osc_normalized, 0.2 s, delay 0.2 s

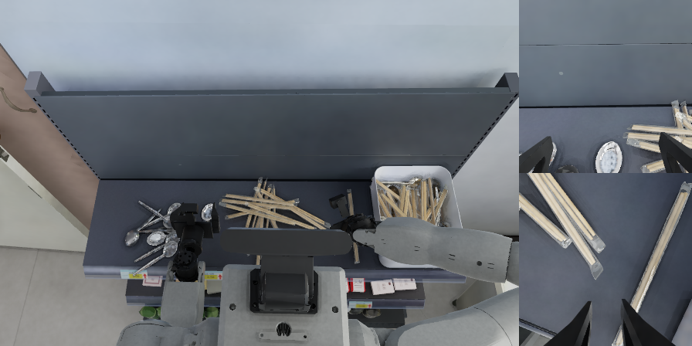R 409 -193 90, 35 12 -93, 41 -91 4, 24. L 455 232 151, 95 -2 -32, -2 -100 2, 89. Camera -48 19 1330, 46 3 -89, 2 -100 -2

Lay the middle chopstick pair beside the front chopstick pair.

[0.034, 0.111, 0.004, 0.021, 0.018, 0.228, 0.45, 0.000, 0.000, 0.000, 0.000, 0.000, 0.000, -0.98]
